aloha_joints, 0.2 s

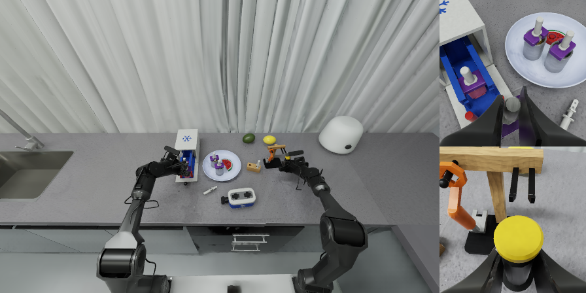R joints -10 99 -70 60 20 -68, 489 -312 95, 80 14 -58, 17 -99 0, 22. L joints -1 87 -83 -29 49 40, 418 201 186, 63 -34 -69, -52 -85 -5, 13. Camera -64 31 822, 69 0 -73, -2 -100 -2
[-0.018, 1.527, -1.457, -0.510, 0.853, 0.706, 0.13, -0.176, 1.728, -1.218, 1.044, 0.345, -1.181, 0.22]

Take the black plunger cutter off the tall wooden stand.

[0.057, 1.586, -1.418, -0.666, 0.809, 0.848, 0.00, -0.177, 1.733, -1.222, 1.027, 0.352, -1.165, 0.00]
